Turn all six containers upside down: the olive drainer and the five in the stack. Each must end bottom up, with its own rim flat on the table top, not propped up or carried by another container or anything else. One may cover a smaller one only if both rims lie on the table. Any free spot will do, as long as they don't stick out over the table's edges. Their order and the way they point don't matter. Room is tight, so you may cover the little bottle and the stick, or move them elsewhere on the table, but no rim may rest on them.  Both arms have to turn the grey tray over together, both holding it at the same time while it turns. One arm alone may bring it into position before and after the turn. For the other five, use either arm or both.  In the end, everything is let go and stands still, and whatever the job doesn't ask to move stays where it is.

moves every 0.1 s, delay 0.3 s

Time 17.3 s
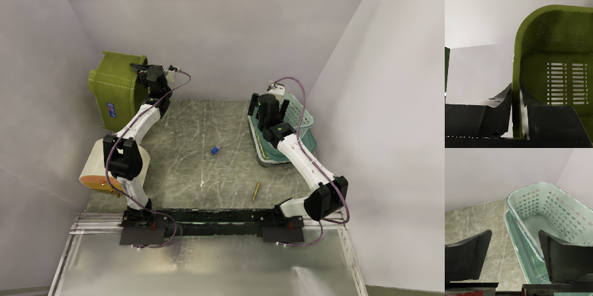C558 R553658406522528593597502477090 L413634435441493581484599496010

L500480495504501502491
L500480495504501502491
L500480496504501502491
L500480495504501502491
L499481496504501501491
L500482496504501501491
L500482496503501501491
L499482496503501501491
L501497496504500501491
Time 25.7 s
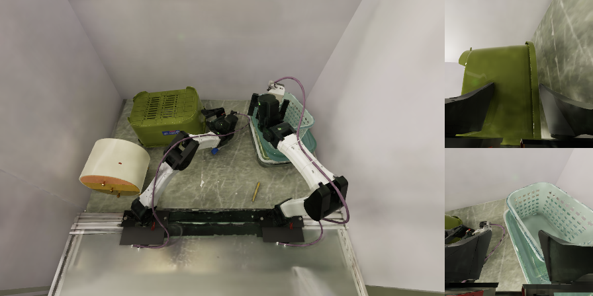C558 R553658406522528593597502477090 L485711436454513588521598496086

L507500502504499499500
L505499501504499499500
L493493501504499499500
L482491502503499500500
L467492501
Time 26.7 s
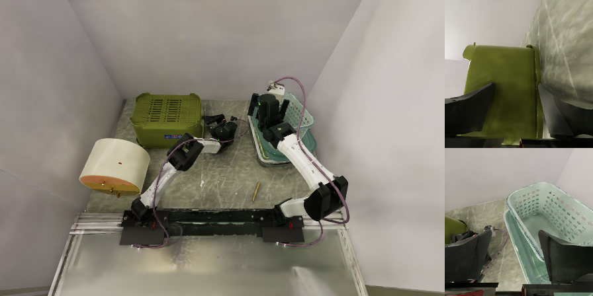C558 R553658406522528593597502477090 L484720434456511589526597500085

L452488504499500504500
L452488504498500504500
L460489503498501504500
L464491503498500501500
L469493503499501497500
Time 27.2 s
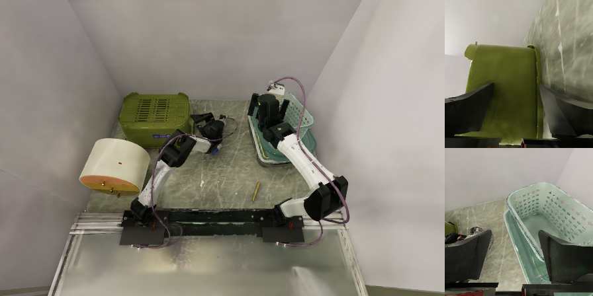C558 R553658406522528593597502477090 L469720435454511588526596502089

L482497502499501489500
L492500502499501482500
L500499501498501485500
L505496501498501490500
L508494502498502496500
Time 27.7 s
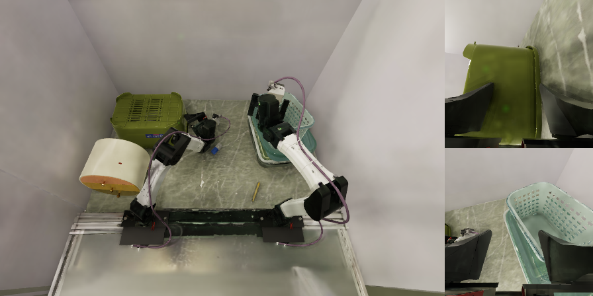C558 R553658406522528593597502477090 L461720436455513588532595503089

L510492502498502498500
L509490502498502500500
L511489502498503500500
L512489502499503501500
L510489502499502501500
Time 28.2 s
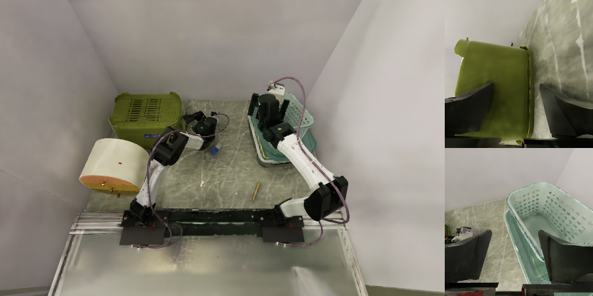C558 R553658406522528593597502477090 L462721436454518587543590503089

L506489502
L503490502
L500492501499501503500
L500492501499501503500
L500492501499501503500
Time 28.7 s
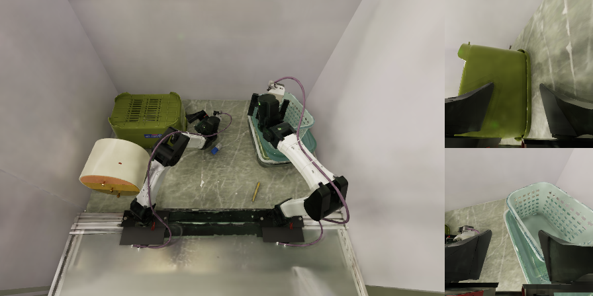C558 R553658406522528593597502477090 L465720436456520588544590502089

L500492501499501503500
L500491502499501503500
L500492502499501503500
L500491501499501503500
L500491501499501503500
L500491502
L500491502
L500491502
L500491502
L500491502
L500492501
L500492501
L500493501
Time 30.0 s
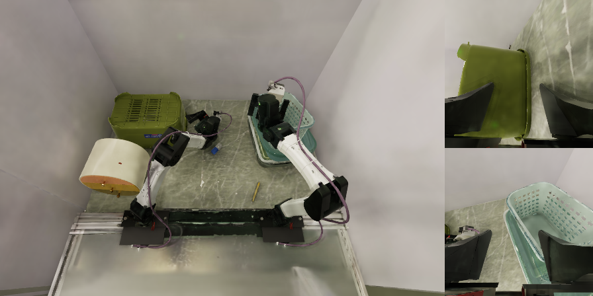C558 R553658406522528593597502477090 L465721436456520587544590502089

L500493501
L500493501
L500494501
L500494501
L500494501
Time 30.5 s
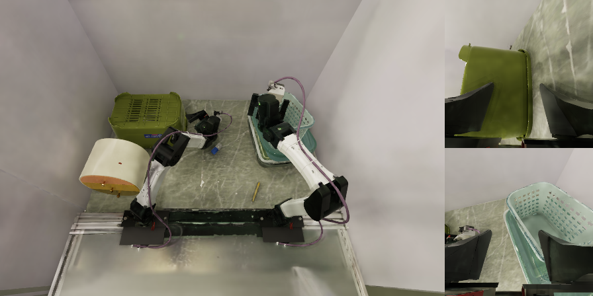C558 R553658406522528593597502477090 L465720436456520587542591501089

L500494501
L500494501
R498497508495495498500 L512485498498504494500
R497493515491491497500 L523476494496507488500
R496491517489489496500 L527472493496508487500
R496491520486486495487 L532468487495510481500
R494495519483482493487 L533472482493511478500
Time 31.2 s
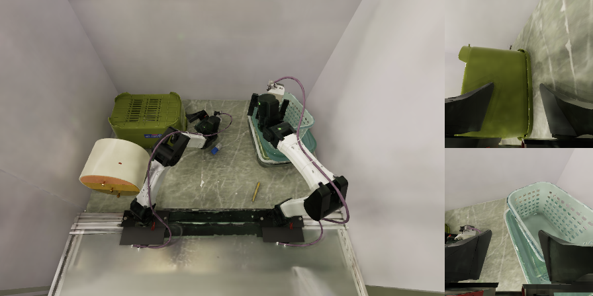C558 R553658406521528593597502477090 L465720436456521587541591499089

R493498521480479492474 L531483475489511477496
R493502520478477491482 L531490471486511476500
R494512514477476491478 L531494467485511475491
R495518509476475492489 L532496464484511475494
R499534501475477492493 L530496463484510475491
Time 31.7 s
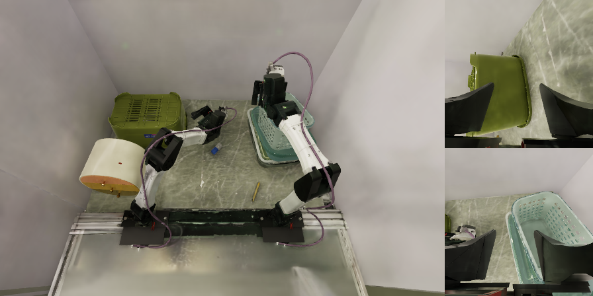C558 R553652416511540591599495490072 L476711432470534589556582487089

R501545496475479493500 L529497463485509476494
R501544491479483494500 L522499470487507481500
R498529491486488497500 L523501468486507481494
R497511494494492499500 L524502466485508480494
R496500496498495500500 L527502462483509478492
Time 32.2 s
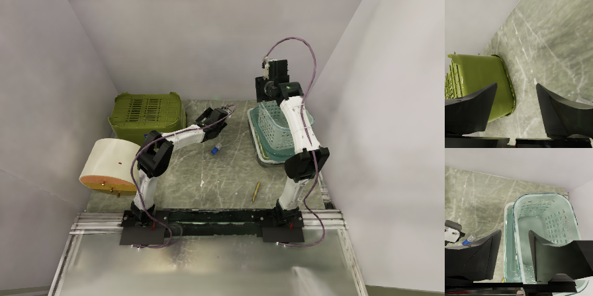C558 R554660423495564577598487517051 L487707420495554584573559466075

R498497498500496500500 L529499459483509477500
R499497498 L528504460482509477500
R499497498 L525511462482509478500
R499497498 L518516468484507483500
R499497498 L513520475486506487500
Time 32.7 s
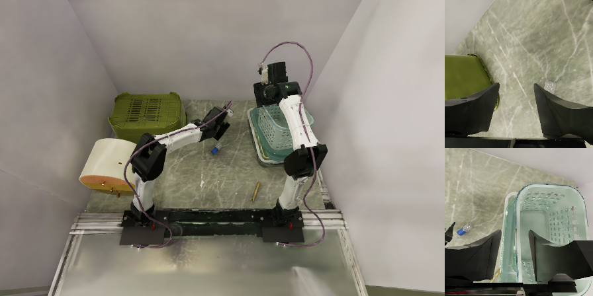C558 R554666422491570571596487525051 L496706411516565574580535452066

R499497498 L509519482489504489500
R499497498 L507517486491504490500
R499497499 L505516489492503491500
R500497499 L504513494494502491500
R500497499 L503511497495501492500
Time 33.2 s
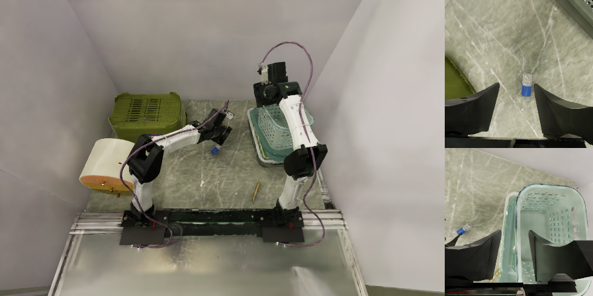C558 R553666422490570570596487526051 L502710402532572562580514442066

R500497499 L503512497496501492500
R500497499 L503514496495501493500
R500497499 L502513496496501494500
R500497499 L501510498497500495500
R500497499 L500509499498500496500
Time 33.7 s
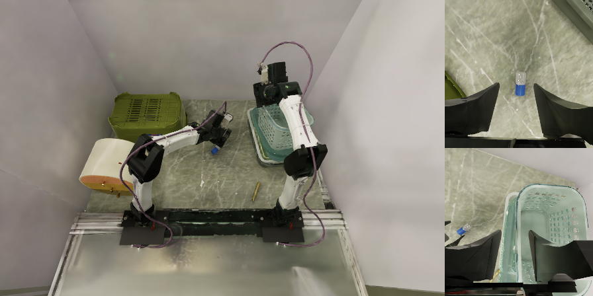C558 R553666422490570570596487526051 L504713400538573556579506439066

R501497499 L499509498498500497500
R501497499 L498509498498499497500
R501496499 L498509498498499498500
R500496499 L498509499498499498500
R500496499 L498508499498499498500
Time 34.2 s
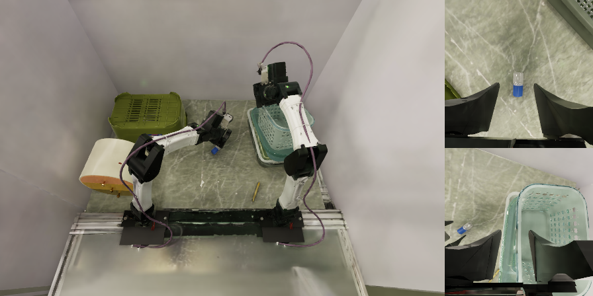C558 R553666421489571570595487527051 L504714400541573555578503438066

R500496500 L498508499498499498500
R500496500 L498508499498500498500
R500496500 L498508499498500498500
R500496500 L498508499498499498500
R500496500 L498508499498499498500
R500496500 L498508499498499498500
R500496500 L498508499498499498500
R500496500 L498508499498499498500
R500497500 L498508499
R500498500 L498506499
L500503500
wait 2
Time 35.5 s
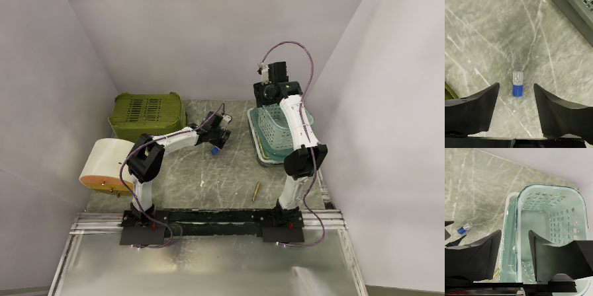C558 R553665421489570570595487527051 L504715399541573554579501439066

hold
hold
hold
hold
hold
